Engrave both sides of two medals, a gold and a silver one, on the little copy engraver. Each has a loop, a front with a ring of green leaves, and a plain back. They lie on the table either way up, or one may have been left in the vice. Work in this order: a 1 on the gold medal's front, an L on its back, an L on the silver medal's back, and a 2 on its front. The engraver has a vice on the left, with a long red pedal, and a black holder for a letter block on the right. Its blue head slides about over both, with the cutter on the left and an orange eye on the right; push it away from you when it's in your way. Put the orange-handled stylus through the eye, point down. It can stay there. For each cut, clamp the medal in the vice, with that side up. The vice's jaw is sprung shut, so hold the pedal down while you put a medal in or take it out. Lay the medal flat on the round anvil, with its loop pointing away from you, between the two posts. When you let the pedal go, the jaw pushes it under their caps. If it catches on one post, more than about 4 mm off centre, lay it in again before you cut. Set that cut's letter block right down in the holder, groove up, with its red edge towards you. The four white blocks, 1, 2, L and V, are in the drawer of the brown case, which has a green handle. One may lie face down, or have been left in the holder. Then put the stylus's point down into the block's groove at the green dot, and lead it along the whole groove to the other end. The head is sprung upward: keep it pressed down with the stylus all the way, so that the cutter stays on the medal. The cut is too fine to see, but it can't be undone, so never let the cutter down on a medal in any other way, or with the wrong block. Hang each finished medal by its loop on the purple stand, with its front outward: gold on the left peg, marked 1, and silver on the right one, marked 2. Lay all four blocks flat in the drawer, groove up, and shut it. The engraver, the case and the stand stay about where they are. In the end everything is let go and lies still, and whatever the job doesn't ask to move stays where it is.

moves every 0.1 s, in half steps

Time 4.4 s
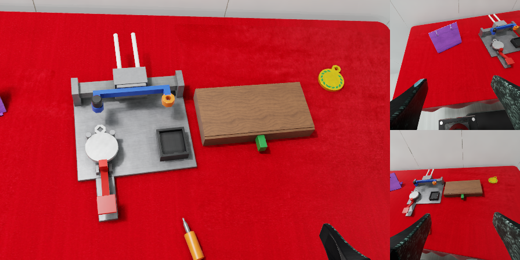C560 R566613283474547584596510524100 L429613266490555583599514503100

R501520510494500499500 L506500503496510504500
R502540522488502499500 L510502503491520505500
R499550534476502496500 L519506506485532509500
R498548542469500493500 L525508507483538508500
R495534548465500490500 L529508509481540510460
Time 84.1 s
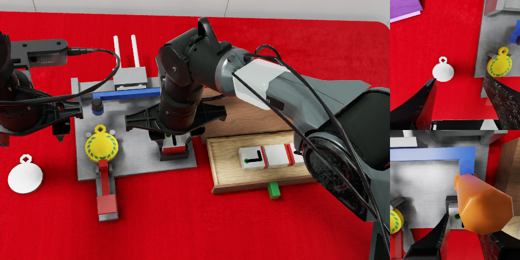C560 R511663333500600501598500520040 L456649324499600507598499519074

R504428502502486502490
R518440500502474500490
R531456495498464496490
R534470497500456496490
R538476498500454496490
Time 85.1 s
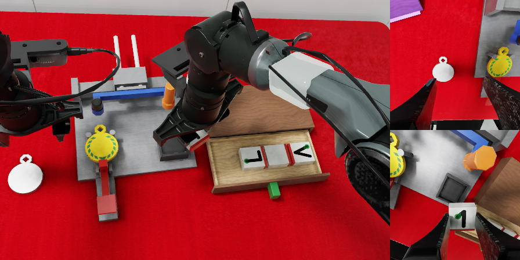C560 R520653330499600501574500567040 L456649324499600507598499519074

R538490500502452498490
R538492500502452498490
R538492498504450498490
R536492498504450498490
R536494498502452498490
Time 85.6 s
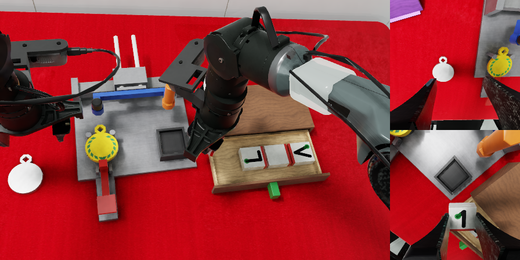C560 R526653329499600500547500588040 L456649324499600507598499519074

R536496498502452496490
R536496498502452496490
R536498498502452498490
R538500500504450498490
R536504500504450496490
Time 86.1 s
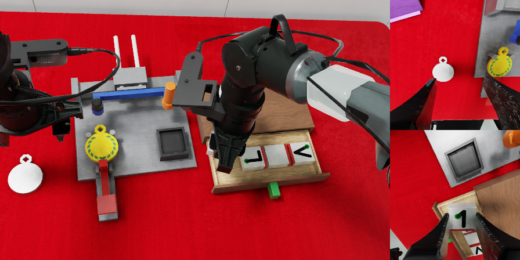C560 R533654327499600500516500599040 L456649324499600507598499519074

R532506499502452496490
R526512499502454496490
R522514500500460498490
R518514500500466498490
R514512503502478498490
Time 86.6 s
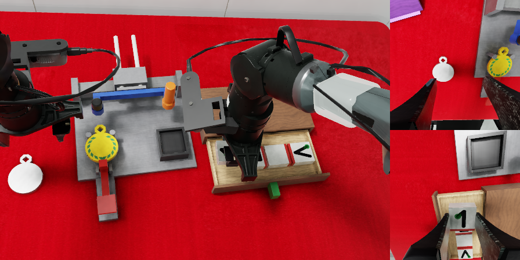C560 R536658326499600500488500599040 L456649324499600507598499519074

R510512503500486498490
R508514503500492498490
R510516503500492498490
R510518501498494496490
R510514501498494496490
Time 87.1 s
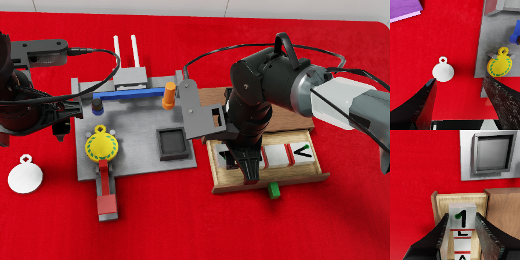C560 R536660326498600500483500599040 L456649324499600507598499519074

R508508501
R508504503
R508502503
R508502503
R508502503
R508500503
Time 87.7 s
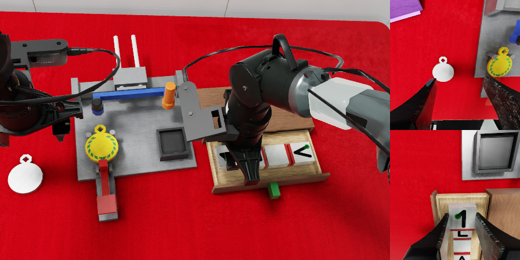C560 R537661326499600500482500598040 L456649324499600507598499519074

R506498501
R504498502
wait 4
R500504500
R500510498
R500514498
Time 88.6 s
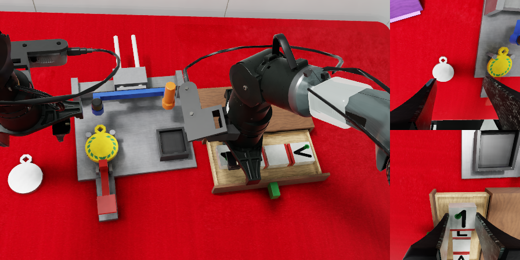C560 R537662326500600500481500598040 L456649324499600507598499519074

R500516498
R500512496
R500510496
R500506496
R500506496
R500506496
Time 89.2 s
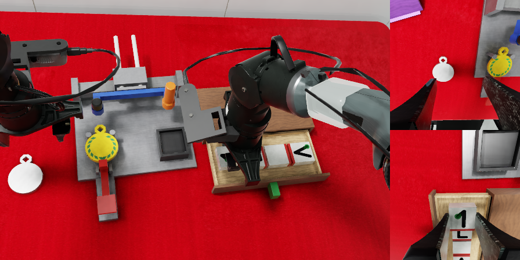C560 R538663326500600500481500598040 L456649324499600507598499519074

R500506496
R500514498
R500522498
R500526500
R500528500
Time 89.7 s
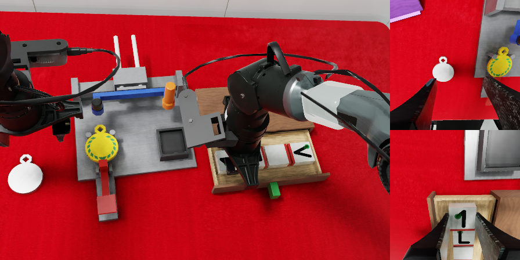C560 R538666325500600499481501598040 L456649324499600507598499519074

R500518500
R500510500
hold
hold
R500502500500500500514
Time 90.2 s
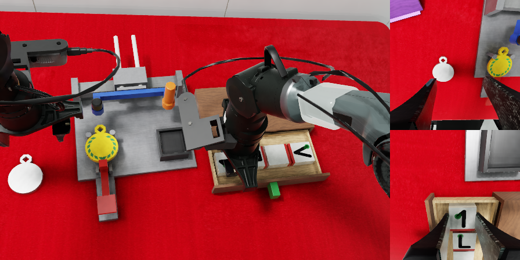C560 R538668325500600500481500598041 L456649324499600507598499519074

R500502500500500500514
R500502500500500500509
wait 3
R504474502
R506446505
R525442509
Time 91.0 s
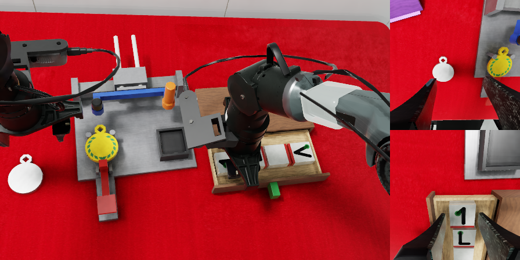C560 R539665326500600499481501598052 L456649324499600507598499519074

R539448510500502500500
R546464507
R540472504
R528478501
R520492500
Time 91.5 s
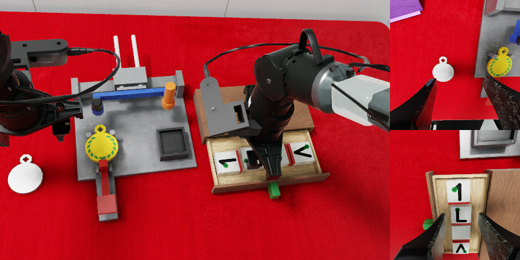C560 R546660328500600500483500598052 L456649324499600507598499519074

R516500500
R514506499
R512508503
R510508505
R509510507
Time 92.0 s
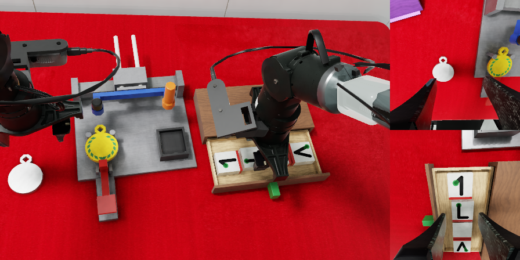C560 R549661328501600499482501598052 L456649324499600507598499519074

R508510505
R506508503
hold
hold
hold
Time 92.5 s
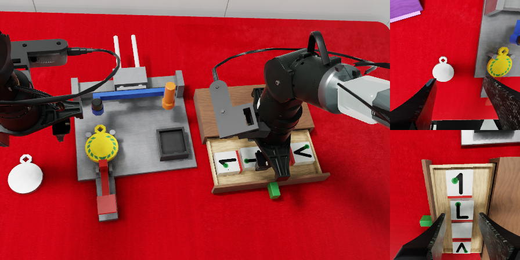C560 R550663328501600499482501598052 L456649324499600507598499519074

hold
R498512502
R498522502
R498530502
R498530502
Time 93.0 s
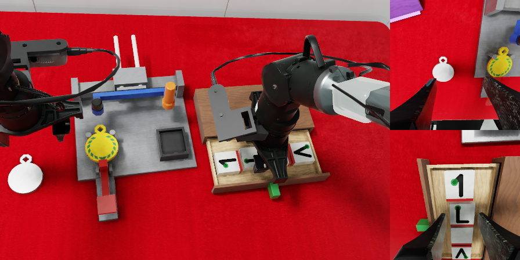C560 R550666329501600499482501598052 L456649324499600507598499519074

R498520502
R498508502
hold
hold
R500500500500502500473
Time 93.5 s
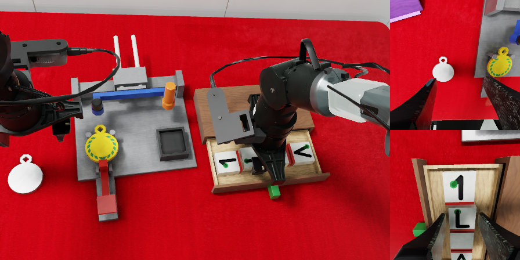C560 R550668329500600499482501598046 L456649324499600507598499519074

R500500500500500500473
R498500500500500500486
R500500500500500500486
R500500500500502500486
R498478502
R496456504502500500490
R492440499502508502490
R489430493502516504490
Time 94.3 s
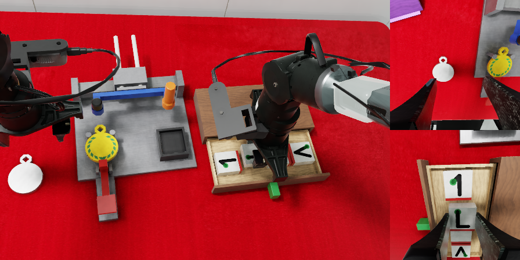C560 R550663329500600499484501599040 L456649324499600507598499519074

R480436484499528506490
R472446477499536508490
R460460482497542508490
R453470487497544506490
R446476495497546506490
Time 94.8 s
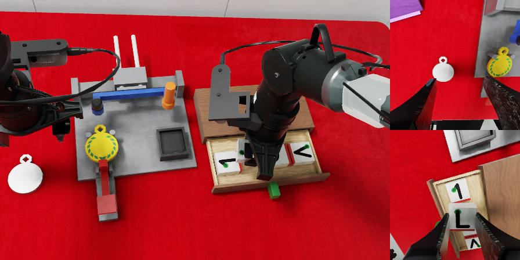C560 R544656326497600499510501599040 L456649324499600507598499519074

R444480496497546506490
R444484500497546506490
R443488502495546506490
R443488504497546506490
R445490506497546506490
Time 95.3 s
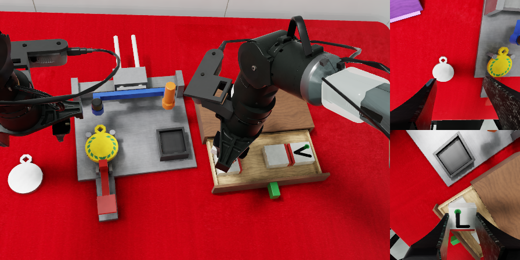C560 R533654327494600500542503591040 L456649324499600507598499519074

R445490506497546506490
R447490509498546504490
R447492509498546504490
R447492511500546504490
R447494511499546506490
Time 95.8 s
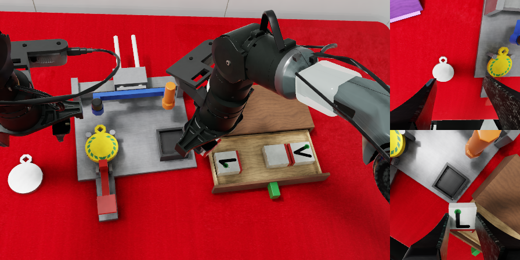C560 R524654329492600502569504573040 L456649324499600507598499519074

R446494513499546506490
R444496514499546506490
R442496516499546506490
R442498518499548508490
R446496521501546508490
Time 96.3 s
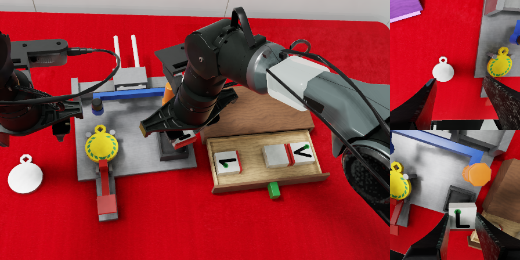C560 R513656333491599504589506546040 L456649324499600507598499519074

R460496516501532508490
R468498517501530506490
R472500519501528506490
R472502521503528508490
R478498516503518506490
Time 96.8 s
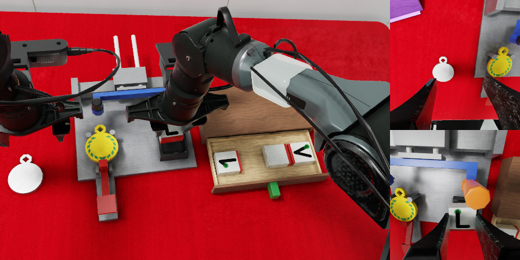C560 R509658336490599506596508526040 L456649324499600507598499519074

R485498509504510504490
R490500503502506504490
R492504499
R494508495500504502490
R497512492500506500490
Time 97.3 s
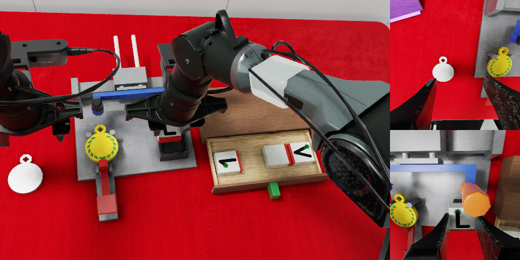C560 R509660336489599506597509522040 L456649324499600507598499519074

R497506494
R494502495
R494498499
R494496499
R494496499
R494496499
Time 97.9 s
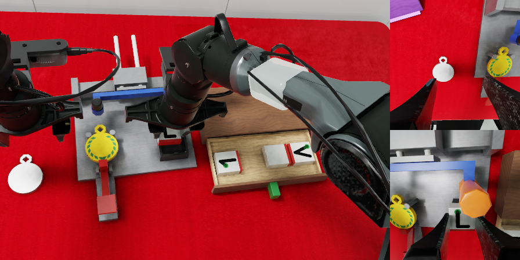C560 R509661335489599506598509519039 L456649324499600507598499519074

R494496499
R496498500
hold
hold
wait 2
R508504499
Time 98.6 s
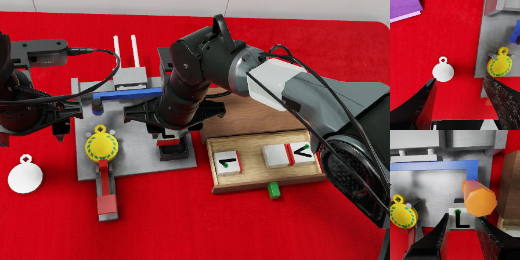C560 R508661335489599507598509520039 L456649324499600507598499519074

R517510496500504500490
R514508497
R508500499
R506494505
R504492504
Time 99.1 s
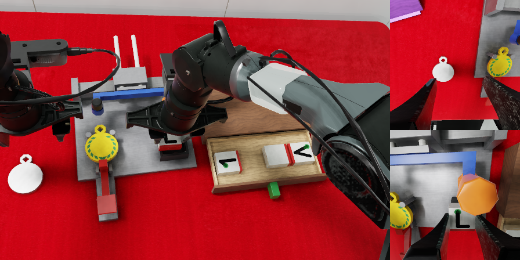C560 R510662334490599506598509519039 L456649324499600507598499519074

R504494504
R506494505
R506496505
R504498502
R504502500
R506504497
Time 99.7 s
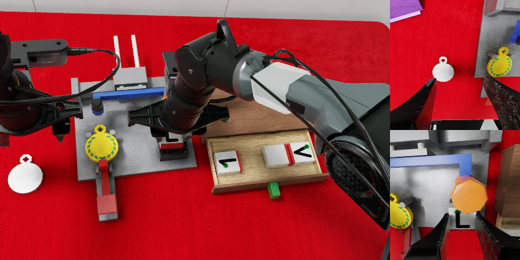C560 R510662334489599507598509518039 L456649324499600507598499519074

R509508495
R511510493
R511512493
R509510495
R504506496
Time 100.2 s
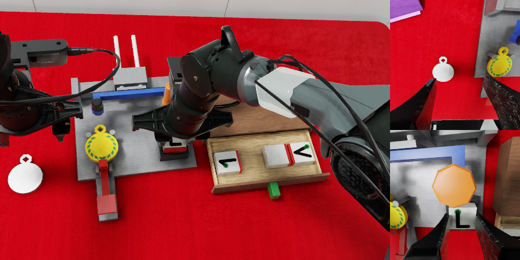C560 R512663333489599508598510518039 L456649324499600507598499519074

R504506496
R504504496
R504504496
R504504496498500498514
R504504496498500498514
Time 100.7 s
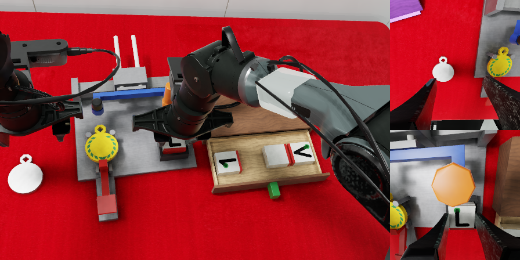C560 R512664333489599508598510517047 L456649324499600507598499519074

R504504496498500498509
hold
hold
hold
R500482498
R498462498500502502500
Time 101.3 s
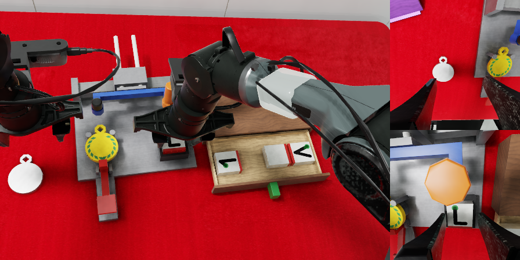C560 R513663332489599507598509517052 L456649324499600507598499519074

R487450489507504513500
R472442483516508524500
R459450472523512534500
R448458462524516541500
R438464456523516547460
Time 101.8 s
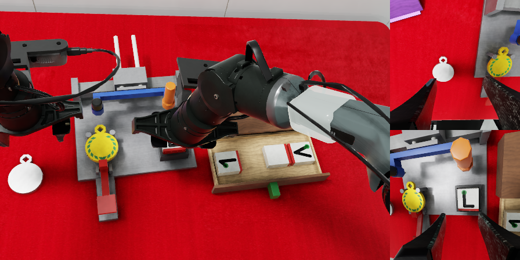C560 R509655327475595518597522513044 L456649324499600507598499519074

R434466453523516549460
R431470451521516550463
R429472447521516550482
R429474445519514550500 L526506501498502502500
R429476443517512548500 L550510503496504502500
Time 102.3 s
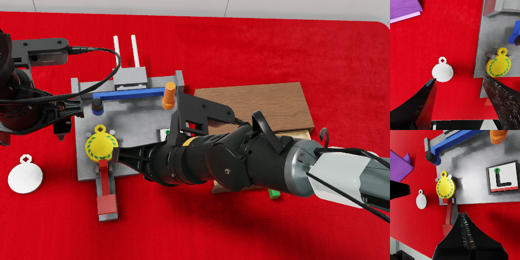C560 R497652314451580533587549510000 L458649324499600507598499519074

R446480460512510537500 L548512501
R450494463511510533500 L560516502
R450510459511510531500 L572518507
R452518459509510527500 L571516509
R465530470508508519500 L569524509
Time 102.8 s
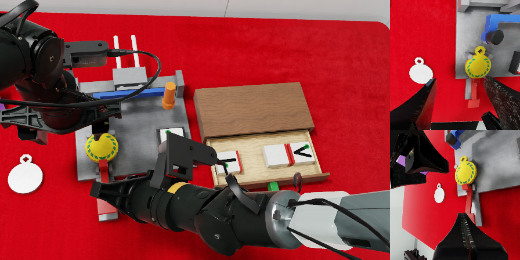C560 R488654304438567541576564510000 L471651326500600506598499518074

R477534486507508513500 L559528508500500500500
R487534493505506507500 L552530507
R489528493506504505500 L544528506
R492526495 L531524507502498500500
R494524495504502500500 L519522508
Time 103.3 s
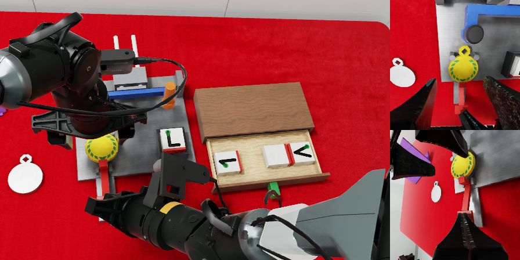C560 R486661303438564545575565510000 L479655327499600505598500518074

R496522498 L513520507
R496520496 L511518507
R498522496502500498500 L512516505
R500520496 L510514505
R500520498 L510512505
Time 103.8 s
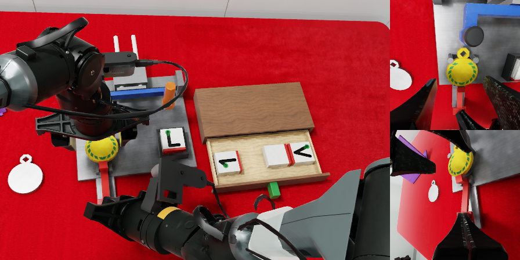C560 R486663302438564546575565511000 L480657327499600505598500519074

R502522500504500498500 L508510503
R502518500 L508508503
R500512500 L508508503
R500510500 L508508503
R502510498 L506506503
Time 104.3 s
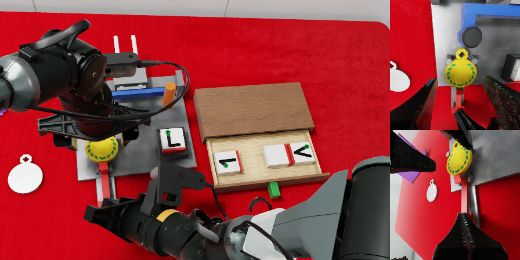C560 R485665302438563547575565512000 L480658328499600506598500518074

R502508498 L504504500
R502508498
R502506498
R502506500
R502504500
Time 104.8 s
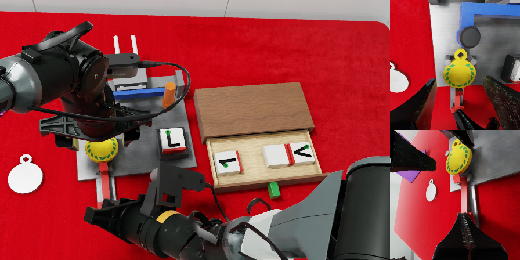C560 R485666302438563547575565513000 L481658328499600506598500518074

hold
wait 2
L496512498
L494522495498500502500
L496530498
L498532500
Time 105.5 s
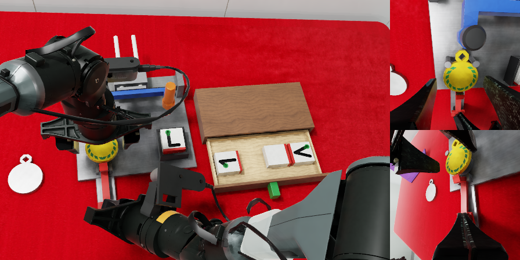C560 R485666302438563547575565513000 L481661328499600506598500519074

L500526502500500500500
L502518504
L500510502
L500506500
hold
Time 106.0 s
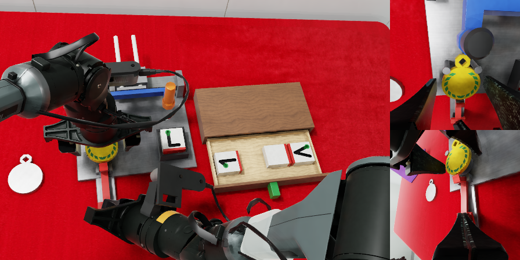C560 R485666302438563547575565513000 L481664328499600506598500519074

hold
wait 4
L498500500500500500468
L498500498500500500468
L498500498500500500482
L498500500500500500488
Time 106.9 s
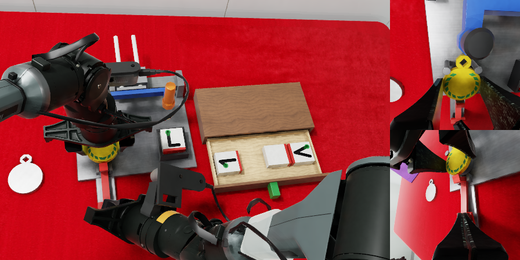C560 R485666302438563547575565513000 L481664328499600506598500519055

L498500500500500500488
L500500500500500500488
L498496500490498497490
L496490502480498496490
L498488498474500495490
L500486498475498493490
L505480486482498494490
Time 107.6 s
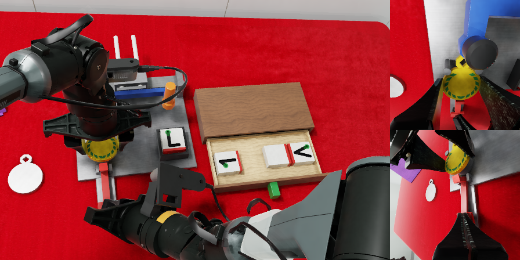C560 R485666302438563547575565513000 L481664328500600495598501519055

L511472475490500497490
L510468477
L508464479
R502486504498502502500 L502462482496490496490
R505472511496504504500 L495460489497478494490
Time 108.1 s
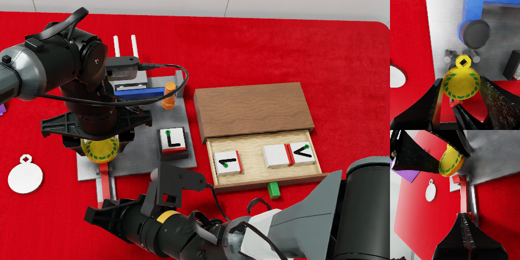C560 R486665302438563547575565512000 L481659326502600494598500521055

R505450511495502508500 L495452487495466491490
R499432508497500512500 L496444483495458489490
R497416506500502522500 L498444484495456487490
R498408502501506528500 L500446484497458486490
R494416501501506528500 L501456488499466488490
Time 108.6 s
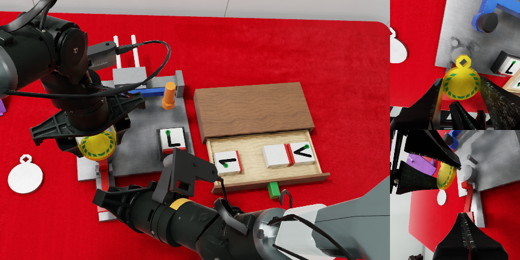C560 R488654304435559547570571507000 L481651323509599494589494545055

R494406501503508534500 L501456486497468490490
R500396500502508542500 L506454484497464488490
R500406500502508538500 L505460486499470490490
R502406500502506538540 L503460486499470490490
R504408500502506536540 L503462486499472490490
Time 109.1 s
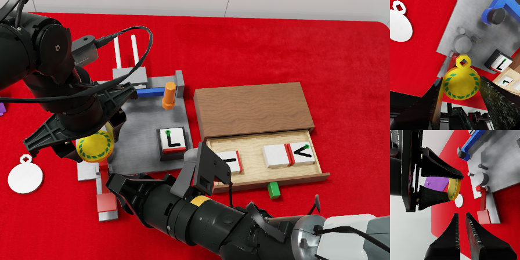C560 R490642304428547551555583501022 L480645319515599495579491561055

R506408499502506536533 L503462486499472490490
R502424500505506529513 L505470492499478492490
R500440504503506528500 L503468492499476490490
R499452508503506528500 L501466490499474490490
R499456508501506530500 L501464488501474490490
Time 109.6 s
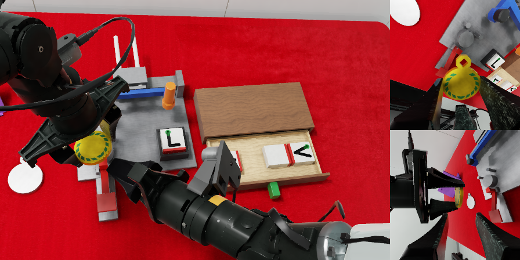C560 R492634304424537554542591497044 L480640316520598497568489573055

R495460508503504526500 L501468492501478492490
R489470507504502521500 L500476496501482494490
R483480506504502517500 L500482496499484494490
R481484508505502515500 L500484496498484496490
R479484508504502517500 L500484496498486496490
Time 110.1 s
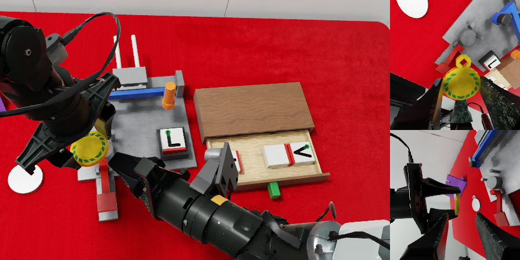C560 R492634306424532556535594495044 L479637314521598498559489580055

R479482506504500517500 L500484498500486496490
R482476502505498515500 L502486500500492496490
R484472500505498511500 L504486502500494496490
R486472501505498509500 L504488502
R488472501505498509500 L504488502
